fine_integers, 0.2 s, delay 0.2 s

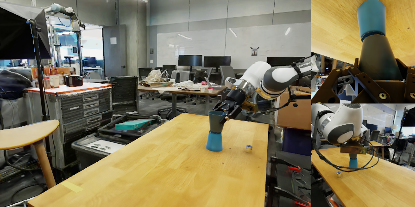R 458 -71 138, 45 54 -71, -76 65 1, 74. Camera 249 816 400, 50 -84 -21, -86 -51 0
45779,-7075,13790,-10091,21852,4257,7366

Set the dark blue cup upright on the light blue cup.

46168,-7235,13078,-10141,21944,4291,8737
